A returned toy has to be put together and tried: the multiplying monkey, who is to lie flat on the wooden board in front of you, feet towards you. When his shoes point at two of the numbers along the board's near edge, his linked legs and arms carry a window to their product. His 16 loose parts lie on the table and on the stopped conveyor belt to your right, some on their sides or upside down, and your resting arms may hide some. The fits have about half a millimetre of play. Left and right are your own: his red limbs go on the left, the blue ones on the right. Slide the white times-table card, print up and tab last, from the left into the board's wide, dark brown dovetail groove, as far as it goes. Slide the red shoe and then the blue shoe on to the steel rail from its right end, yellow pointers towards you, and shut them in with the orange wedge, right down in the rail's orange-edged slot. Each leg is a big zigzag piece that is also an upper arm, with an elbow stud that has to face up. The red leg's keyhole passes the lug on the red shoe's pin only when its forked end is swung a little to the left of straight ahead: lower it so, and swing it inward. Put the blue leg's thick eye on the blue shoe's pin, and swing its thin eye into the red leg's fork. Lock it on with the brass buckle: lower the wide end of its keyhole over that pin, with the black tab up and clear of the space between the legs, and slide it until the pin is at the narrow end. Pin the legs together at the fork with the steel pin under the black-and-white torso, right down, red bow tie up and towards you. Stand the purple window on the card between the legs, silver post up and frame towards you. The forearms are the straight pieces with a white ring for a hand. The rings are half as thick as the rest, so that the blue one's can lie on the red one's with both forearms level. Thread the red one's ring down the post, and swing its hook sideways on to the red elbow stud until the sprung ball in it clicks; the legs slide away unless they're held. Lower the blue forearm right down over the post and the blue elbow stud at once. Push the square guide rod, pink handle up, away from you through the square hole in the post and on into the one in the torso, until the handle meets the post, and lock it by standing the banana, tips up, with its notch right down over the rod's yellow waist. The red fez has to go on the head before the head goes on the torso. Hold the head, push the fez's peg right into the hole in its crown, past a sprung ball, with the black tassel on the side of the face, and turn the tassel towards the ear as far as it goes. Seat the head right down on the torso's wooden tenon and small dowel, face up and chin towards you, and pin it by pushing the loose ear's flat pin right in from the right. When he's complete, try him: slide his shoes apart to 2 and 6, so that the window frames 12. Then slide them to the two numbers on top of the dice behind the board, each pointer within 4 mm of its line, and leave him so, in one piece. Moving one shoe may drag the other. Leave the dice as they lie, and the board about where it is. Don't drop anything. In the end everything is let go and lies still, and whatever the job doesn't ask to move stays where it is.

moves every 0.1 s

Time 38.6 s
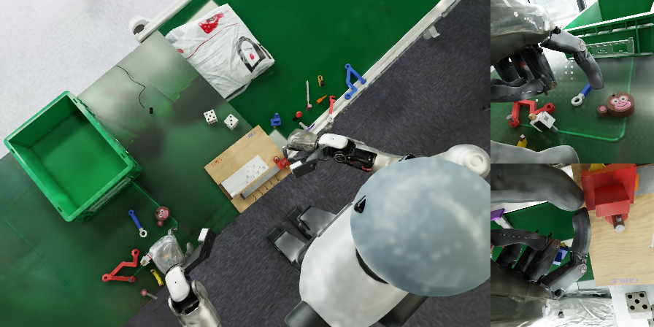C580 R536798307460586469421484559001e632757285 L445772236501597524566517427055e491743150

R493500503
R491499497
R487499491
R484499489
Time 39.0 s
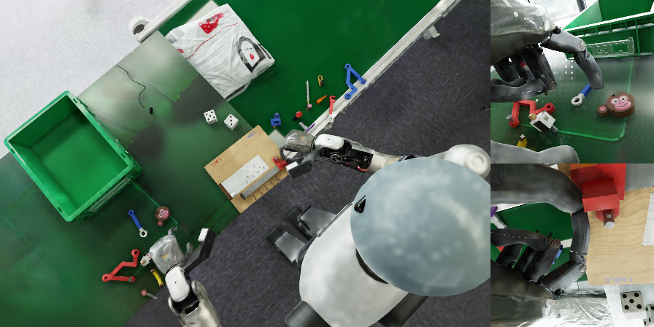C580 R532798305460586470421484560000e628757285 L445772236501597524566517427055e491743150

R481499486
R480499485
R480498485
R480498485
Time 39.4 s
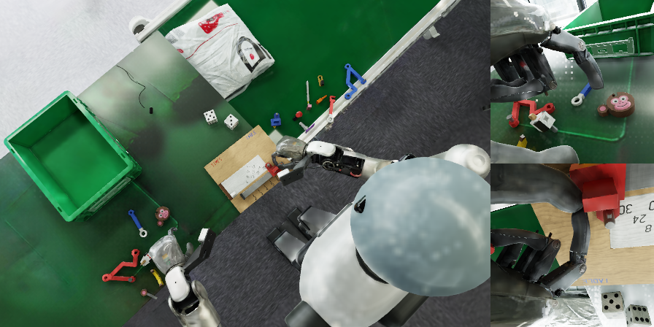C580 R525798299460586470421484560000e622758282 L445772236501597524566517427055e491743150

R480498485
R480498485
R480498485
R480498485
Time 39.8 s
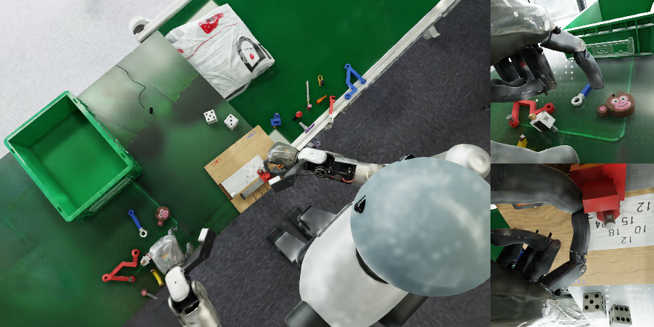C580 R517798293460586470421484560000e616757280 L445772236501597524566517427055e491743150

R487498491
R488498492e493499506
R488499492e492499507
R489499493
